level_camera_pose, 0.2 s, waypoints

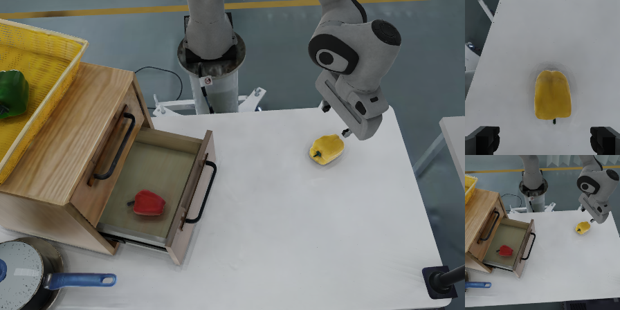R 253 845 566, -16 98 -9, 48 0 -88, 76. Camera 997, -2 88 48, 100 2 0
R563711392484598491548500412076

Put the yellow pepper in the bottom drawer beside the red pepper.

R566715390485599492548500412075
